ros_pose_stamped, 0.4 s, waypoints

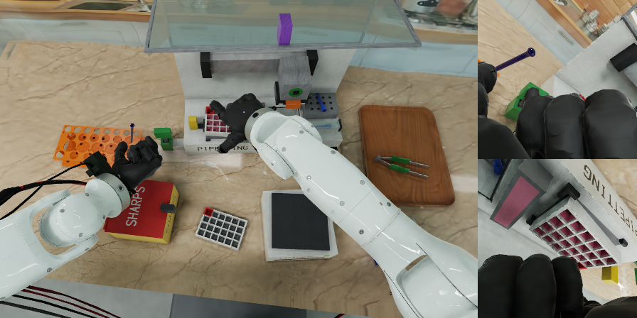R 548 54 100, 0 25 -97, -95 -31 -8, 89, tips -67 -86 183, -53 -211 202, -24 -119 108, -11 -113 98, 0 -120 88. L 476 270 129, 85 49 -20, 44 -86 -26, 37, tips -48 129 201, -38 170 196, -32 128 106, -16 126 95, -5 130 83. Camera 164 13 777, 41 3 -91, 9 -100 1
right_pose: {position: {x: 0.5484, y: 0.0541, z: 0.1001}, orientation: {x: -0.806, y: 0.578, z: 0.075, w: 0.102}}
right_gripper: {position: 0.0890}
right_thumb: {thumb_x: -0.0670, thumb_y: -0.0860, thumb_z: 0.1827}
right_index: {index_x: -0.0532, index_y: -0.2108, index_z: 0.2021}
right_middle: {middle_x: -0.0241, middle_y: -0.1189, middle_z: 0.1083}
right_ring: {ring_x: -0.0111, ring_y: -0.1132, ring_z: 0.0983}
right_little: {little_x: 0.0000, little_y: -0.1202, little_z: 0.0883}
left_pose: {position: {x: 0.4761, y: 0.2699, z: 0.1288}, orientation: {x: -0.767, y: -0.097, z: -0.584, w: 0.246}}
left_gripper: {position: 0.0368}
left_thumb: {thumb_x: -0.0476, thumb_y: 0.1292, thumb_z: 0.2012}
left_index: {index_x: -0.0377, index_y: 0.1696, index_z: 0.1964}
left_middle: {middle_x: -0.0321, middle_y: 0.1280, middle_z: 0.1056}
left_ring: {ring_x: -0.0157, ring_y: 0.1258, ring_z: 0.0949}
left_little: {little_x: -0.0053, little_y: 0.1301, little_z: 0.0830}

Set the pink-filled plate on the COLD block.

right_pose: {position: {x: 0.5678, y: 0.0489, z: 0.1022}, orientation: {x: -0.758, y: 0.637, z: 0.097, w: 0.099}}
right_gripper: {position: 0.0909}
right_thumb: {thumb_x: -0.0662, thumb_y: -0.0864, thumb_z: 0.1831}
right_index: {index_x: -0.0530, index_y: -0.2106, index_z: 0.2022}
right_ring: {ring_x: -0.0111, ring_y: -0.1133, ring_z: 0.0982}
left_pose: {position: {x: 0.4761, y: 0.2699, z: 0.1288}, orientation: {x: -0.767, y: -0.098, z: -0.584, w: 0.246}}
left_gripper: {position: 0.0362}
left_thumb: {thumb_x: -0.0476, thumb_y: 0.1290, thumb_z: 0.2013}
left_index: {index_x: -0.0378, index_y: 0.1697, index_z: 0.1964}
